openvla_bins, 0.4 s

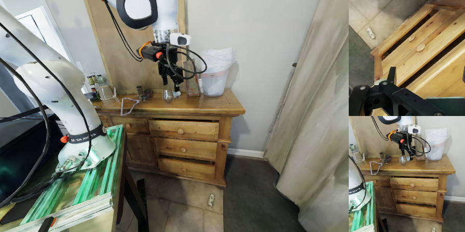R -15 -131 514, 6 76 65, -59 -50 63, 87. Camera 299, -10 -88 -46

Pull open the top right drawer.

136 162 159 143 111 117 255
